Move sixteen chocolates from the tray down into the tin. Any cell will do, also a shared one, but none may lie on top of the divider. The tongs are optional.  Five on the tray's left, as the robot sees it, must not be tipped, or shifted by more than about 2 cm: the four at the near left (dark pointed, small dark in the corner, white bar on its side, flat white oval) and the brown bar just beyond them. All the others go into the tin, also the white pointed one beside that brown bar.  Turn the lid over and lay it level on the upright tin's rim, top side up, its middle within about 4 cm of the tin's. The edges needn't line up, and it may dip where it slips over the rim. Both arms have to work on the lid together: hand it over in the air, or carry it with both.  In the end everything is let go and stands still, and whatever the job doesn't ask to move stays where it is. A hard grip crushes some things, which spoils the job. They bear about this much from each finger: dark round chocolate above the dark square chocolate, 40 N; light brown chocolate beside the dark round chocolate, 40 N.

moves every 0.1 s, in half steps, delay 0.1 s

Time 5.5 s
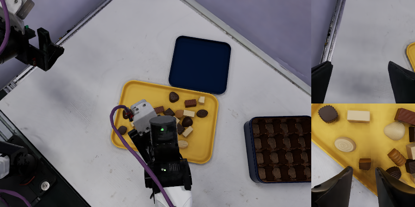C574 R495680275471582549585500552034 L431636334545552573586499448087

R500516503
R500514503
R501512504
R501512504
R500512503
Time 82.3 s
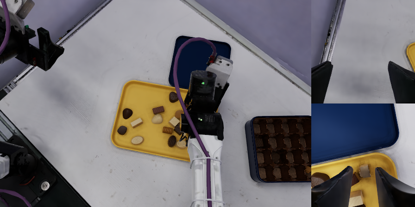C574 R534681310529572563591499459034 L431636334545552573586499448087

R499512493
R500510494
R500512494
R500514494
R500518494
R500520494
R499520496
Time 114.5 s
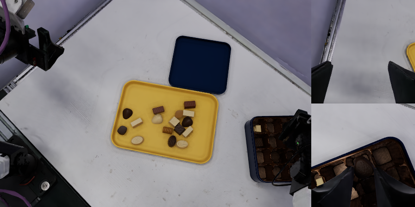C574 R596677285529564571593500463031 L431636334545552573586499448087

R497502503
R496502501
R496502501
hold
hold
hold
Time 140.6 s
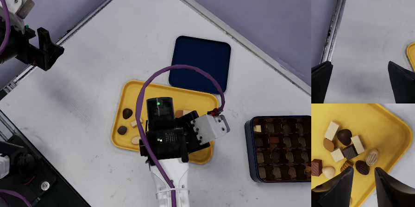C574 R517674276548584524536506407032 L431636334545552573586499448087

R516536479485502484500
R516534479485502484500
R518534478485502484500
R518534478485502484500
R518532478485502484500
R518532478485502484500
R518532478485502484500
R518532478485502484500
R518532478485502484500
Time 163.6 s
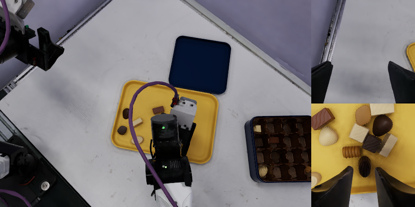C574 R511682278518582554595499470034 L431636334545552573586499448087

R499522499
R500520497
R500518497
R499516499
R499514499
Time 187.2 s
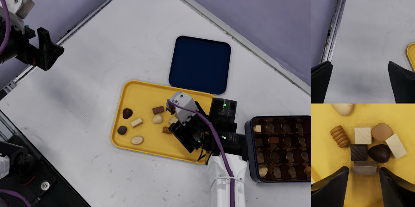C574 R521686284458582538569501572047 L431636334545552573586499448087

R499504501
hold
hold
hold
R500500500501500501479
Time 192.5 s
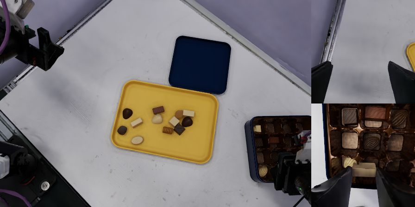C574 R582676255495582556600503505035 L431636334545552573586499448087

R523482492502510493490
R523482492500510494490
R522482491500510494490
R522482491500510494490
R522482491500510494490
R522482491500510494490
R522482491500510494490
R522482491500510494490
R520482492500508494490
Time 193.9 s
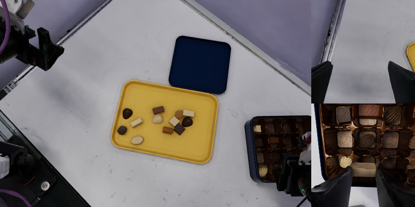C574 R584676255497583556600503502035 L431636334545552573586499448087

R507482499
R507482499
R507482499
R506482500
R503482500
R498482504
R497484506
R497484506
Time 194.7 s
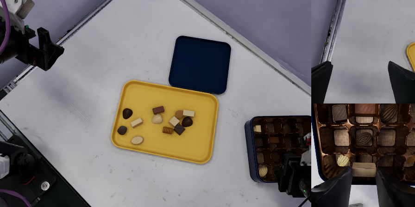C574 R585676254499583556600501500035 L431636334545552573586499448087

R497486506
R497486506
R497488506
R495492507
R497496506
R497500506
R497502506
R497506506
R496508504
R493510504
R494508503
R496504504
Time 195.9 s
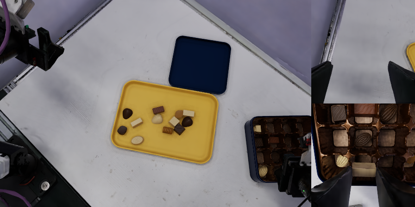C574 R585677254499583556600501500035 L431636334545552573586499448087

R496502504
R496502504
R496502504
R496502504
R496502504
R494502503
R494500503
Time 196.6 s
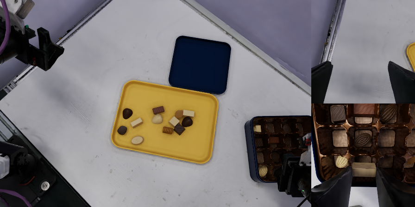C574 R585677254500583556600500500035 L431636334545552573586499448087

R494500503
R496498504
R496496504
R496496504
R496498504
R496498504
R496498504
R496498504
R496496504
R496496504
R496498504
R496498504
R496496504
R496496504
R496496504
R496498504
R496498504501498501514
R496496504501498501506
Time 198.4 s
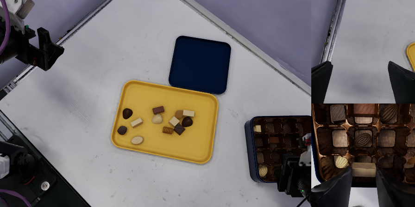C574 R585678254500583556600500500035 L431636334545552573586499448087

R496496504
R496498504
R497498503
R497498503
R497498503
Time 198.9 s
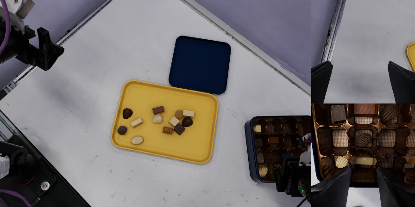C574 R585677254499582557600501500040 L431636334545552573586499448087

R498468504507500496500
R500438506513500491500
R501410507518500487500
R501392507520500484500
R491396511516498488500
R480410513507500493500
R455436522500494500500
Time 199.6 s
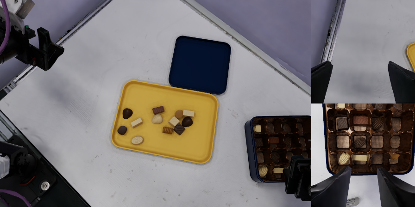C574 R586661255506576565600492500040 L431636334545552573586499448087

R432452530497490503500
R410472532494484505490
R405484530493480504490
R411486530493478504492
R415488532494476503500
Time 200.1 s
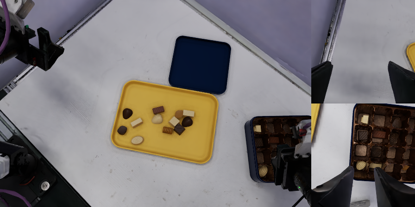C574 R573655261498576565599493511031 L431636334545552573586499448087

R414490533494472503500
R412500535494468503500
R409512535491464502500
R409526535490462504500
R411542536487460504500
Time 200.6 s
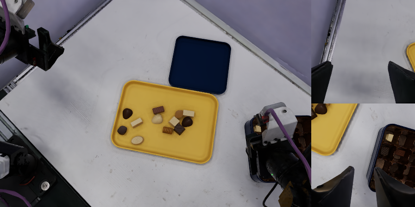C574 R557652268487576563596493528030 L431636334545552573586499448087

R411554533486460505500
R412558532484460504500
R413556529486460502500
R412552532489460502500
R411554530489462502500
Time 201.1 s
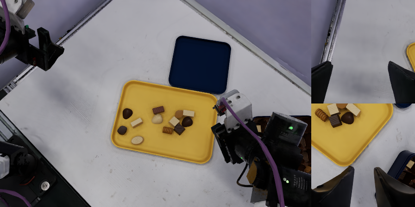C574 R541657276473579555587495549030 L431636334545552573586499448087

R413556529487464504500
R413558529486464502500
R415558526486468502500
R420558522487472501500
R443550509489480502500
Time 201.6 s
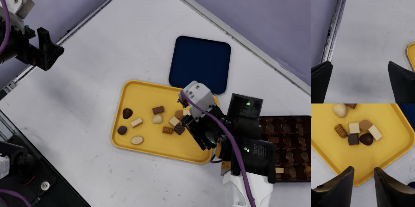C574 R525663283463580547575496566030 L431636334545552573586499448087

R456550505490484501500
R466550507491488502500
R474546507491490502500
R476552509493492501500
R476550509496494501500
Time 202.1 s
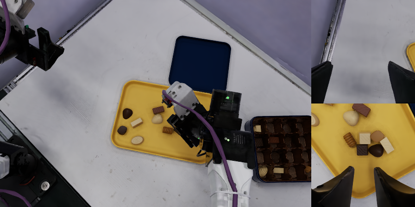C574 R518669284459581541570499571030 L431636334545552573586499448087

R478542509496496501500
R483548505496496501500
R484552501493498501500
R487556498491498502500
R487556498490498501500
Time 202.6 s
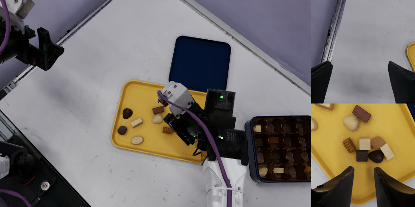C574 R517671286459581542569497572030 L431636334545552573586499448087

R487556498490498501500
R487558495490498501500
R489560494489498502500
R490556493489498502500
R490548495490498501500
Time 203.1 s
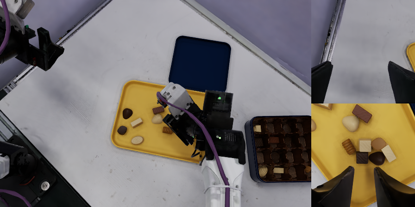C574 R516673286459581542569497573030 L431636334545552573586499448087

R489546494490498501500
R490544493490498501500
R490544493489498502500
R490544493489498502500
R490544493489498502500
R490542493490498501500
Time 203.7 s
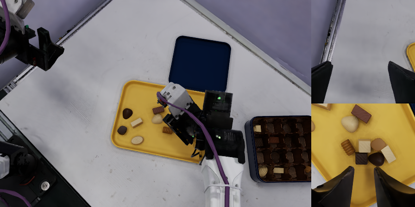C574 R516673287459580543569497573030 L431636334545552573586499448087

R490542493490498501500
R490542493490498501500
R490542493490498501500
R489542491490498501500
R490542493490498501500
R490540493490498501500
R493532493491500502500
R493528493493500501500
R495526494493500501500
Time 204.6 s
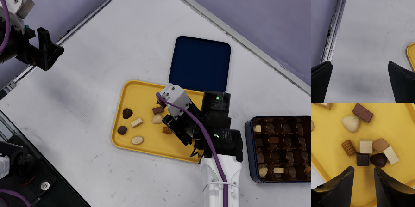C574 R516676286458581541568498573030 L431636334545552573586499448087

R495526494493500501500
R493522495493498501500
R493522495493498501500
R493522495493500501500
R493522495493500501500
R493522495493500501500
R493522495493500501500
R493522495493498501500
R493522495493500501500
R493522495493500501500
R493522495493500501500
R493522495493500501500
R493522495493498501500
R494520497
R496514496
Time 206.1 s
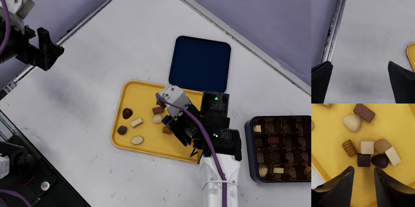C574 R516677286458581540568499573030 L431636334545552573586499448087

R497510497
R497508497
R497508497
R497508497
R497512497
R496518498
R496524498
R496526498
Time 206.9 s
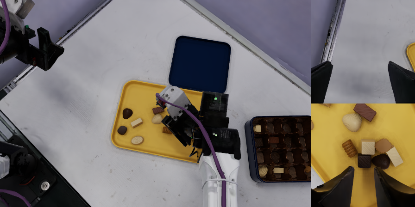C574 R516679286458582539568500573030 L431636334545552573586499448087

R496528498
R496532498
R497536497
R496536498
R496536498
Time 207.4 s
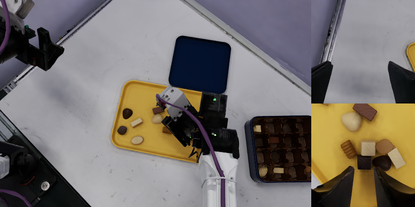C574 R516681286458582539568500573030 L431636334545552573586499448087

R496534498
R496532498
R496530498
R496526498
R497524497
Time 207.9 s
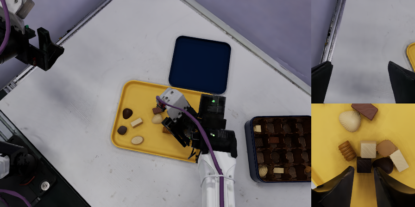C574 R516684286458582539568500573030 L431636334545552573586499448087

R496522496
R496520496
R496520496
R496518496
R496518496
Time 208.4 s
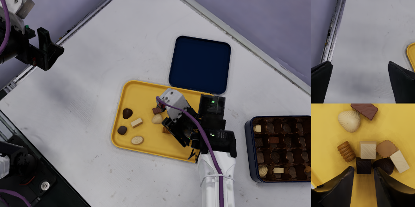C574 R516685286458582539568500573030 L431636334545552573586499448087

R496518496
R496516496
R496516496
R496518496
R496516496
R496518496
R496516496
R496516496
R496516496
R496516496
R496516496
R496516496
R496516496
R496512496
R497506497
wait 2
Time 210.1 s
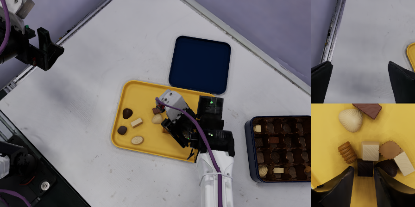C574 R515687285458582538568501573030 L431636334545552573586499448087

hold
R500500500500498500489
R500500500500498500489
R500498500500498500492
R500498500500498500494
R500498500500498500494
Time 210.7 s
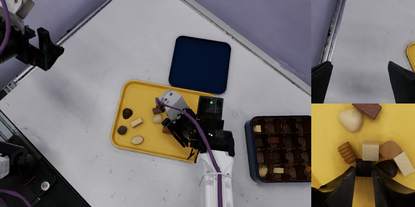C574 R515687285458582538568501573025 L431636334545552573586499448087

R500498500500500500494
R500470500500498500504
R500442500
R500414500501502501500
R500392503
R509386495501510501500
R517378489501516501500
R540384482503522503500
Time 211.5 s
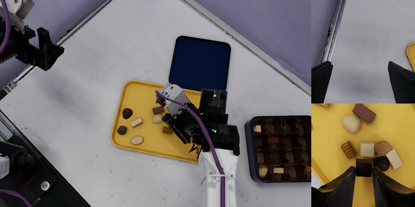C574 R515678287458582538568501573025 L431636334545552573586499448087

R562386476504526502500
R583390475507530499500
R600396476510534499500
R606406476510536499500
R602416474510536499500
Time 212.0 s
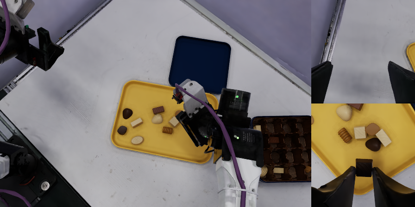C574 R525668284461582543577504564025 L431636334545552573586499448087

R597426470507536499500
R595434467507536499500
R598438467506538497500
R600440467507538496500
R604442472509540495500
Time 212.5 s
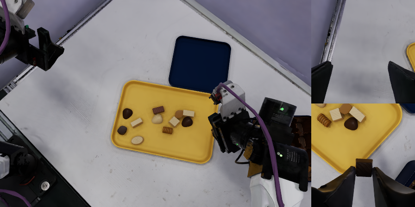C574 R541662279469581550588504548025 L431636334545552573586499448087

R604444472510540496500
R604450472512540495500
R604452474513540493500
R604456474512538492500
R607454477513538491500
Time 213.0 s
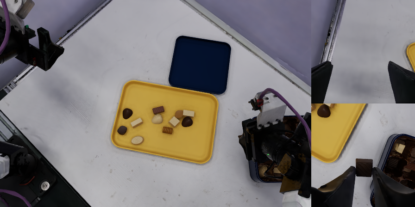C574 R558661274479580556596505528025 L431636334545552573586499448087

R607458477513538491500
R607462475512538492500
R609466473512536492500
R609468473510536490500
R607476475510534490500
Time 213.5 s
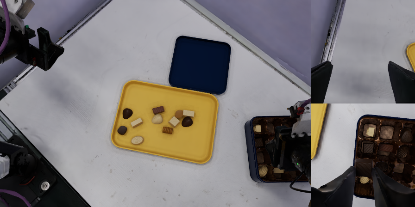C574 R575661270491579561599504510025 L431636334545552573586499448087

R607484477509532492500
R596504480507530493500
R586524484505528493500
R563522491505522493500
R547530495503516494500
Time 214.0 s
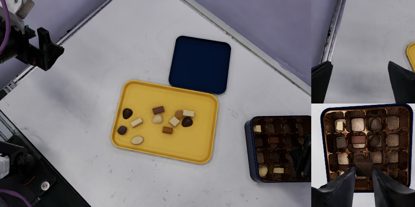C574 R590662265501577564600503495025 L431636334545552573586499448087

R538530497503514494500
R535522497503512494500
R536524494503512494500
R536520494503510494500
R533514494502510493500
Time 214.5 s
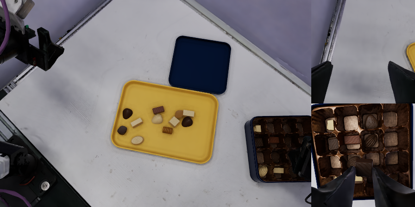C574 R591669265503577564600503492025 L431636334545552573586499448087

R530512494502510493500
R527512494502510493500
R527512494502508496500
R526508495502508496500
R527506497503508494500
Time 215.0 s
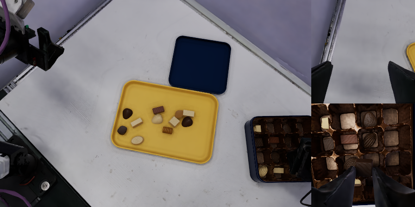C574 R592673265503577564600503492025 L431636334545552573586499448087

R526508495503508494500
R524508494502508496500
R524504494502508496500
R526498495502508496500
R524496494502508496500
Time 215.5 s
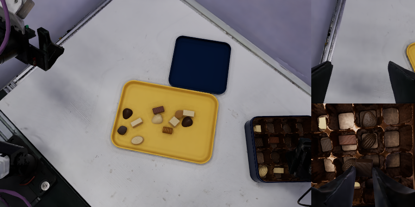C574 R592675265504576564600502492025 L431636334545552573586499448087

R523496492502508496500
R523496492502508496500
R523496492502508496500
R523496492502508496500
R523494492502508496500
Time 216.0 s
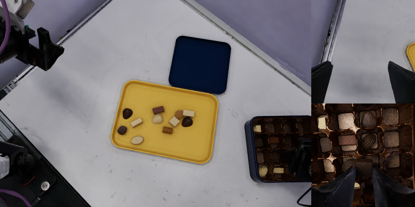C574 R592675265504576565600502492025 L431636334545552573586499448087

R523494492500508497500
R519494494500508497500
R517494495500506497500
R517494495500506497500
R517494495500506497500
R517494495500506497500
R517494495500506497500
R516494496500506497500
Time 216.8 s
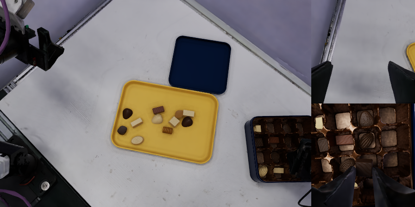C574 R594675265505576565600502490025 L431636334545552573586499448087

R513494499
R507494502
R504492504
R504492504
R503492506
R503492506
R503492506
R503492506
R503492506
R503496506
R504500507
R504502507
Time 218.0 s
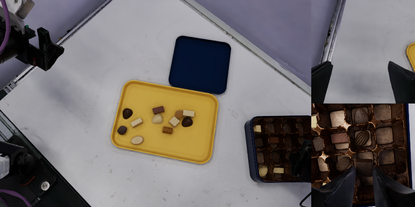C574 R595675264507576564599501488025 L431636334545552573586499448087

R503506506
R501508504
R501510504
R500510503
R496514501
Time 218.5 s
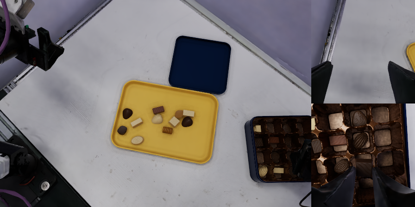C574 R596675265508576565599500488025 L431636334545552573586499448087

R494512500
R496512498
R494512497
R494514497
R492514497
R493514498
R492514497
R492514497
R493514495
R492514497
R492514497
R493514495
R493514495
R493514495
R492514497
R492514497
R493514495
R493514495
R493514495
R492514497
R492514497
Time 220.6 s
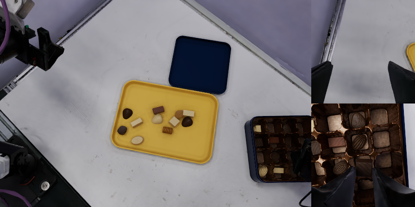C574 R596676265508575565599500488025 L431636334545552573586499448087

R493512495
R494508497
R496506498
R494506500
R496506498500500500514
R496506498500500500506
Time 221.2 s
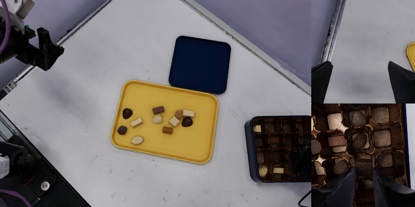C574 R596676265508575565599500488026 L431636334545552573586499448087

R496506498
R496502498
R497500500
R496502498
R494502500
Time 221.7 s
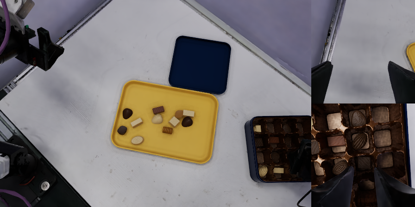C574 R596677265508575565599500487031 L431636334545552573586499448087

R497472500503500497500
R499442501509500492500
R497412503513498488500
R499384501518498484500
R491362505516500485500
R481354506513500488500
R456376514506502492500
R434396517503504494500
